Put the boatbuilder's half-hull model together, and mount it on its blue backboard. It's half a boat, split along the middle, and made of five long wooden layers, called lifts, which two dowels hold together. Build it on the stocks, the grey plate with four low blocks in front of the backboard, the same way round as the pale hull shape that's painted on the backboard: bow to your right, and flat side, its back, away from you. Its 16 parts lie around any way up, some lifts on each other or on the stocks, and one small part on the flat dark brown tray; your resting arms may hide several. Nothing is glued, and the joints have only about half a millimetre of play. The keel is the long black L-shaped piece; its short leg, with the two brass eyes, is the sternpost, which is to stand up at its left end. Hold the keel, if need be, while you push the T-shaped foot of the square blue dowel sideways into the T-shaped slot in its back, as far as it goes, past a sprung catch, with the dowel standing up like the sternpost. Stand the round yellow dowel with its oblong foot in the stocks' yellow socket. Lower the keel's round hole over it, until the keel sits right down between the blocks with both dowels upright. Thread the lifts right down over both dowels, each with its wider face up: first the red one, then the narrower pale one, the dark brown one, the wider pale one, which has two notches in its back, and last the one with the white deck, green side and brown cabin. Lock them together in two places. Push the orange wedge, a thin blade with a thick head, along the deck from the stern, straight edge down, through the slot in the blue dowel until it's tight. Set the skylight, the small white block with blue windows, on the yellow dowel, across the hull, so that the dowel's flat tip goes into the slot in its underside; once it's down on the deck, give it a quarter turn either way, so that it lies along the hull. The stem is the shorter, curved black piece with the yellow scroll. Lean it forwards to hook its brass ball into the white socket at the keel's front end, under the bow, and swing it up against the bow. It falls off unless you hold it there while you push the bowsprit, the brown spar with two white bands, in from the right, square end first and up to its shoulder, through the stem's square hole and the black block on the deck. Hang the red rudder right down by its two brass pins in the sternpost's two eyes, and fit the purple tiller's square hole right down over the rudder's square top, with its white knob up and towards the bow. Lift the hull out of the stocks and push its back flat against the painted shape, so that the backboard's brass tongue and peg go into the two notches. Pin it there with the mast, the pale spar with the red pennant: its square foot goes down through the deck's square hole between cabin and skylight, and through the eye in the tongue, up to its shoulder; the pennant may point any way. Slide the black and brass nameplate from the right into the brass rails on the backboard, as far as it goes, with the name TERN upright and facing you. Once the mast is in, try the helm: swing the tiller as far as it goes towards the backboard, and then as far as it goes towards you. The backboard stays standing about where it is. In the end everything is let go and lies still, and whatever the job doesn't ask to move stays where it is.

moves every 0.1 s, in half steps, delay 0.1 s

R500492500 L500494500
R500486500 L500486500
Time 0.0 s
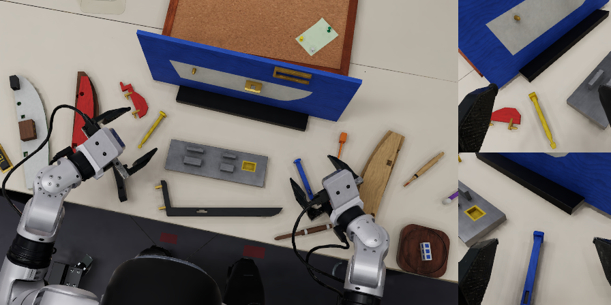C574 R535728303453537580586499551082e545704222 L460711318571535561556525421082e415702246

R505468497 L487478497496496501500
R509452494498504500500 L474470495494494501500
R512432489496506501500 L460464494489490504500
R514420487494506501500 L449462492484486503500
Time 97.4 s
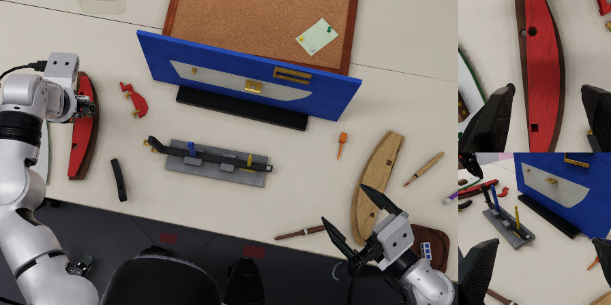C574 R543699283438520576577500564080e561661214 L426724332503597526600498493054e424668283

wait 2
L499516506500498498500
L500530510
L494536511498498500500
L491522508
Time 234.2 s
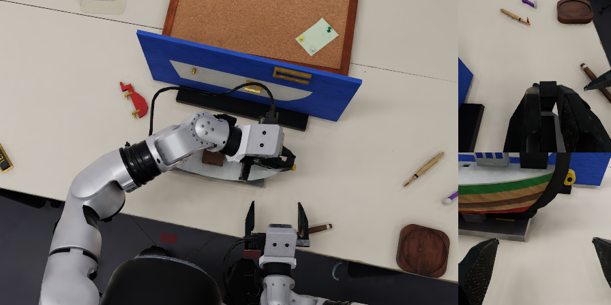C574 R519728287503525597600500497081e556691232 L526710302586549483479503402013e448685285

hold
hold
R504502499497490497460
R508502500496480493460
R514504499493470487463
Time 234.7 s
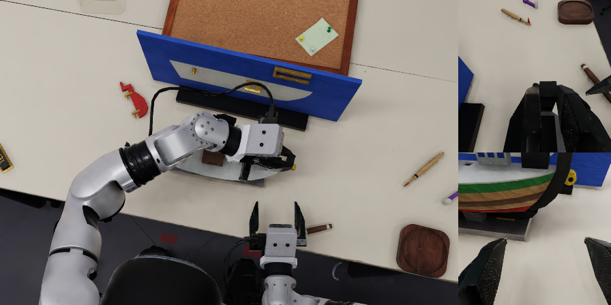C574 R520727287500525597600498500057e557689232 L526710302586548484480503402013e448685285

R514506499491464486483
R519510492486450481494
R519512486481438477500
R524512480478434474500
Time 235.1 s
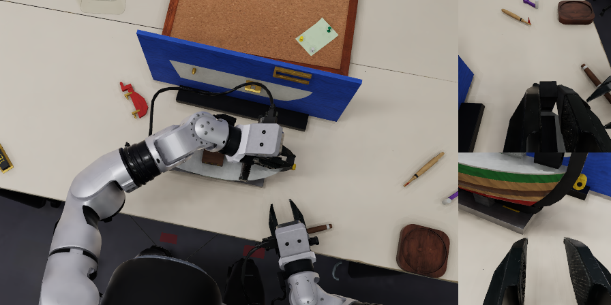C574 R522728286477531592595487528031e561679231 L526710302586548484480503402013e448685285

R522510479476432474500
R528508480478434472500
R535508482479434470500
R539508483477436468500
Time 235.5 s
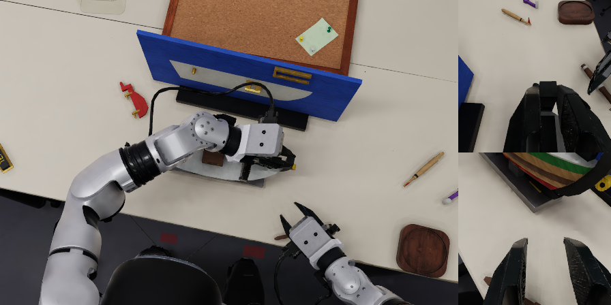C574 R525728283447547570571479567031e562667230 L526710302586548484480503402013e448685285

R547506488478436466500
R547504488476438466500
R548506488476438464500
R546506486474438465500
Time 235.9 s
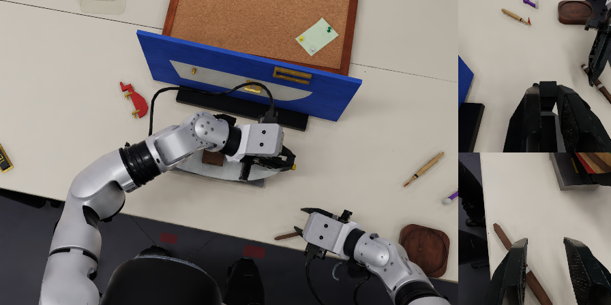C574 R531729278434566536532481593031e562664232 L526710302586548484480503402013e448685285

R547504488474438465500
R545502492477446468500
R542496497484452471500e495516532
R533494501489466478500e494512522
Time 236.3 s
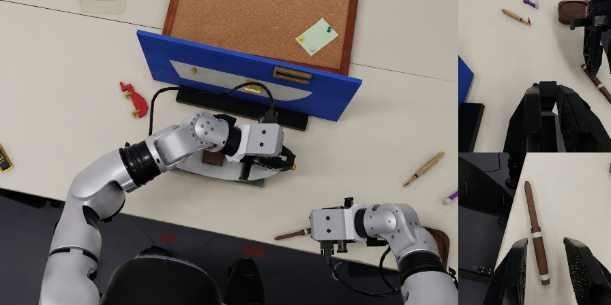C574 R537731274442581499491495599031e561665238 L526710302586548484480503402013e448685285

R526492509495476485500
R515488515500490492500
R510490516
R505490515506502499500
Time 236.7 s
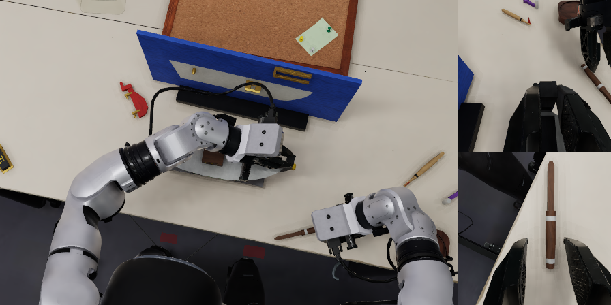C574 R541731273450585486476502597031e561667241 L526710302586548484480503402013e448685285

R503490516506504499500
R503490516506504501500
R504490518506504501500
R503492514
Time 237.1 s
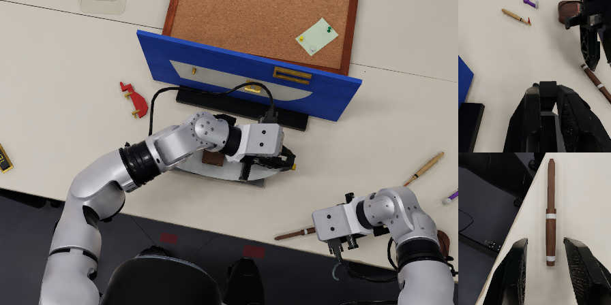C574 R541731273451586486476502597031e561667241 L526710302586548484480503402013e448685285

R500494510
R497496507
R498498502
R498498500
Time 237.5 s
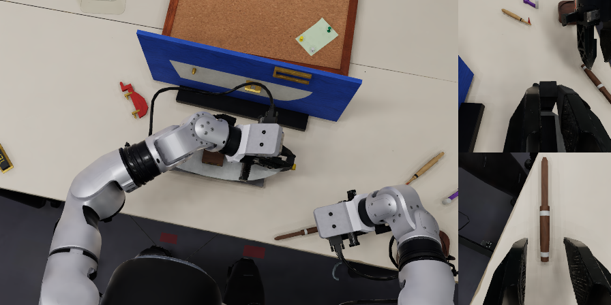C574 R541730275451586488477500597031e560667242 L526710302586548484480503402013e448685285

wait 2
R494512499
R487524499498500500500
R485532495496500501500
R494526491
R498522490
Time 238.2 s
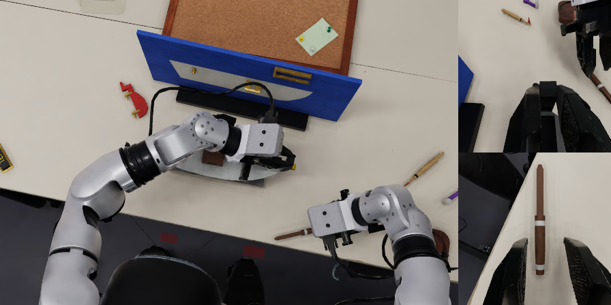C574 R538733275448585488477499597031e560668243 L526710302586548484480503402013e448685285

R498520492
R496522491
R496520491
R496520491
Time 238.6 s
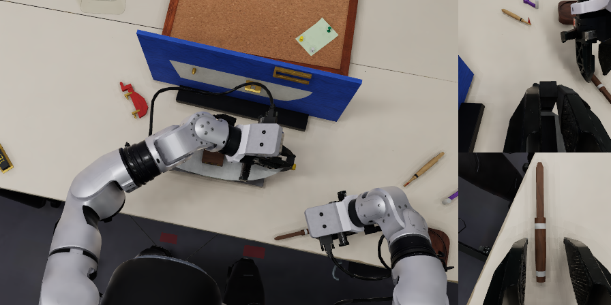C574 R538735275449585489478499597031e560669243 L526710302586548484480503402013e448685285

R494522491
R496520491
R498514490
R502508491
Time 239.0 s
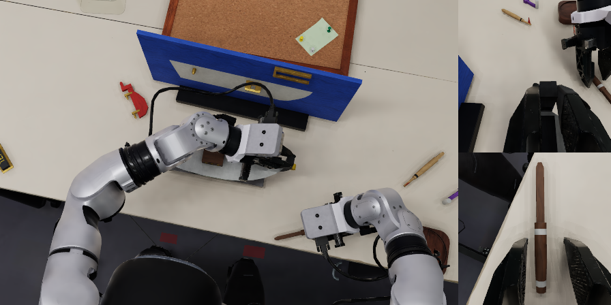C574 R537737275449585489478499597031e560670243 L526710302586548484480503402013e448685285

R502508491
R504508491
R502508491495500497469
R501506494498500498469
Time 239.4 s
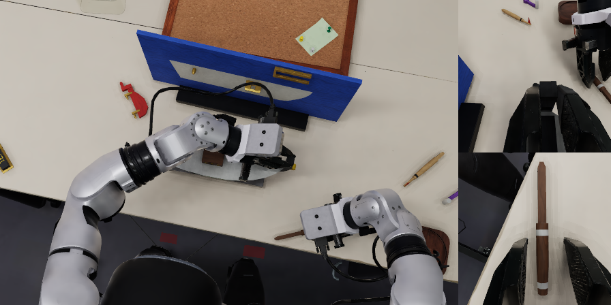C574 R537738275449585488478500597024e560670243 L526710302586548484480503402013e448685285

R501502496498500498483
R500502498498500500491
R501502496498500500491
R500502498500500500491
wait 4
R502494498
R501488496
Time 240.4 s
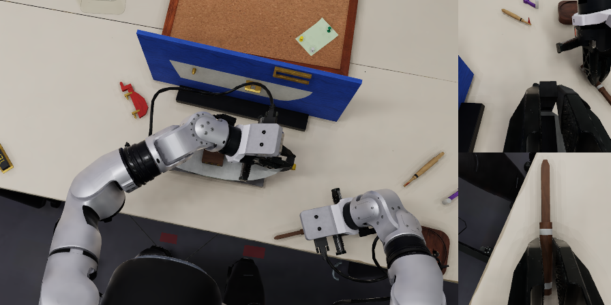C574 R537738274449585488478501597009e560670243 L526710302586548484480503402013e448685285

R506468507516506497491
R511448522533512493491
R520462545557514490491
R521488561571514489491
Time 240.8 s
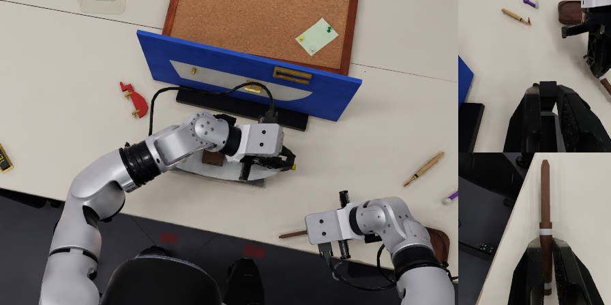C574 R539734275452588500483491598009e561666238 L526710302586548484480503402013e448685285

R523498569582512491491
R531492569584512490491
R537480576586516492491
R542472581584518492491
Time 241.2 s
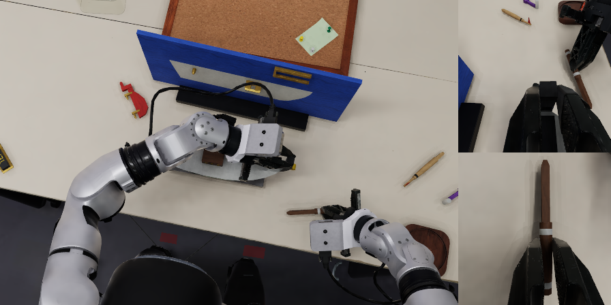C574 R544734285459580543491450586009e562664232 L526710302586548484480503402013e448685285

R545460578584522492491
R544452574585522494491
R529440557587516496491
R514432544587510496491
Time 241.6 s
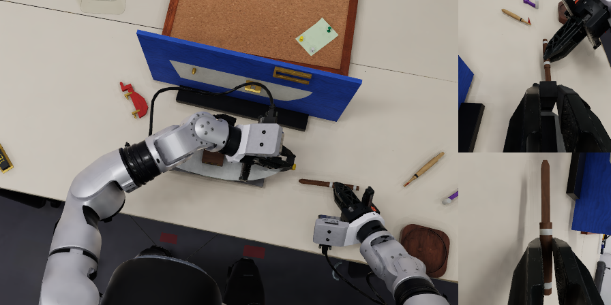C574 R549730297468551580499415553010e562669232 L526710302586548484480503402013e448685285

R497428523577502498491
R486432509567496500491
R480444500551492499491e498524490
R479454496541492499491e498520490
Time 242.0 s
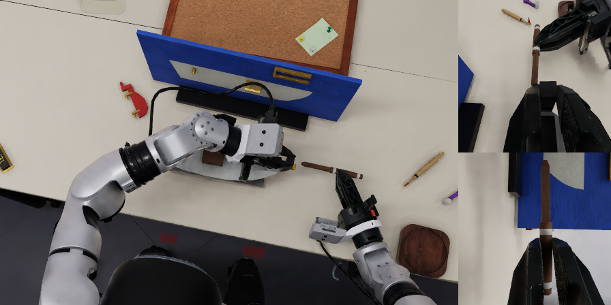C574 R548721300469513594501401514010e562674232 L526710302586548484480503402013e448685285

R490464502526496498491
R495474507516498499491
R501488504
R501492504
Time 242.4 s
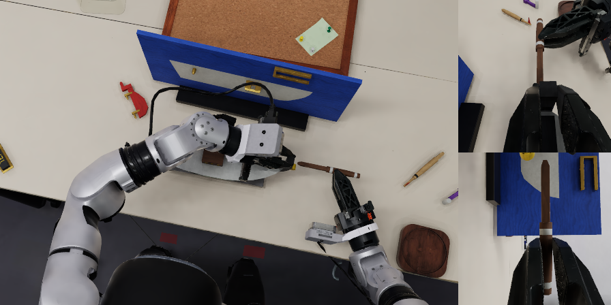C574 R546716300467501594501400501010e561677231 L526710302586548484480503402013e448685285

R503492503
R503492503
R502494502
R502496502
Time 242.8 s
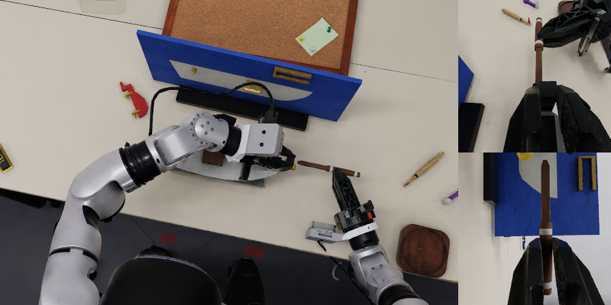C574 R546716300467500594501400500010e561677231 L526710302586548484480503402013e448685285

hold
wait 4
R497500495494498501491
R492500491490496500491
R490500492490496502491
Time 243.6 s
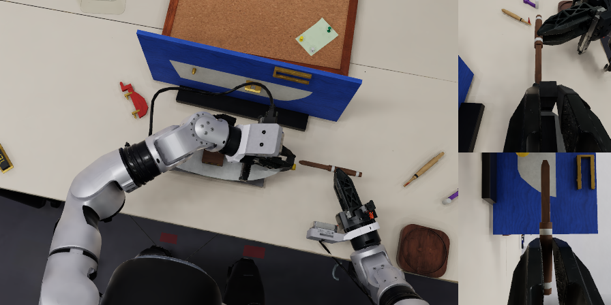C574 R547715300467501594500400500010e562676230 L526710302586548484480503402013e448685285

R485502495493496504491
R487504499
R492502500
R496502499
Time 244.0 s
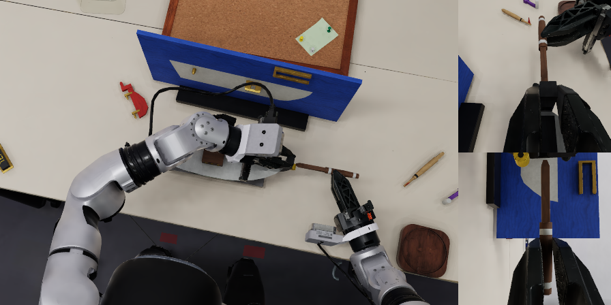C574 R545715299465503594500400504010e562674230 L526710302586548484480503402013e448685285

R496502499
hold
R498504500
hold
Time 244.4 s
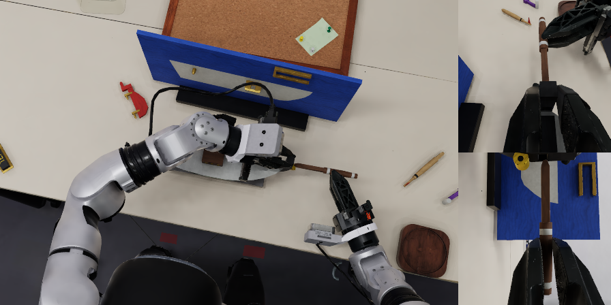C574 R545715299465504594501400504010e562674230 L526710302586548484480503402013e448685285

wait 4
R500500500502502500491
R498502500
R496500501
R492500500
R492500500
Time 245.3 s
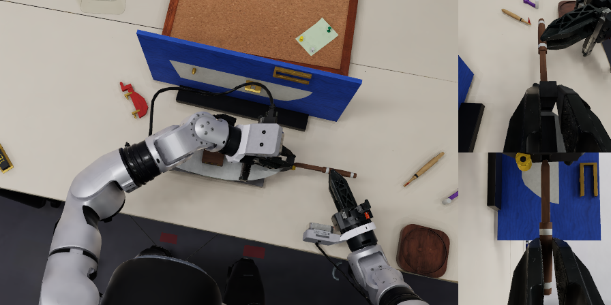C574 R544716300465503594500400504010e562675230 L526710302586548484480503402013e448685285

R492502500
R490502500
R490502500
R490500500
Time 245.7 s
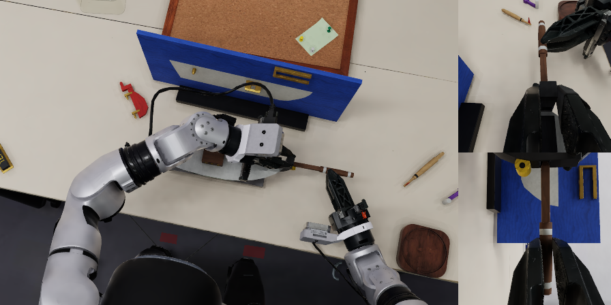C574 R543715300465503594500400503010e562675230 L526710302586548484480503402013e448685285

R488500501
R486500501
R484500501
R500500500500500500491
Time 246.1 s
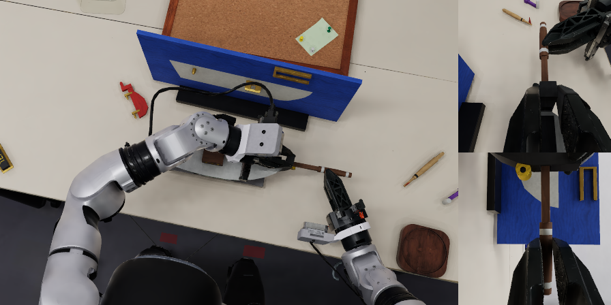C574 R542715300466503594499400503010e562675230 L526710302586548484480503402013e448685285

hold
hold
hold
hold
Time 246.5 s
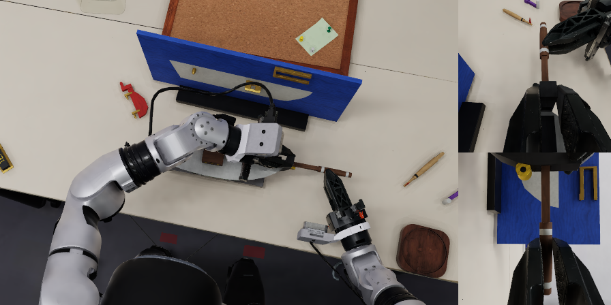C574 R542716300466503594499400503010e562675230 L526710302586548484481503402013e448685285

hold
R500500500
R502500502502498502491
hold
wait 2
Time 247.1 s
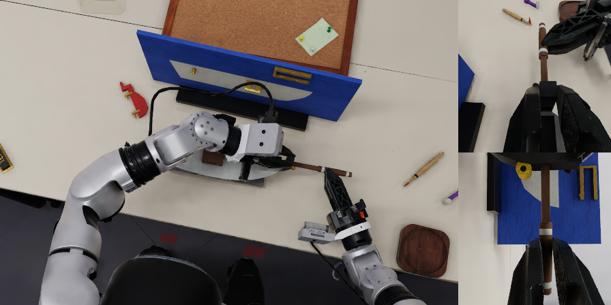C574 R542716300466503594501400503010e562675230 L526710302586548484480503402013e448685285

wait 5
R496498501
R492498502
R488500503
R486500503
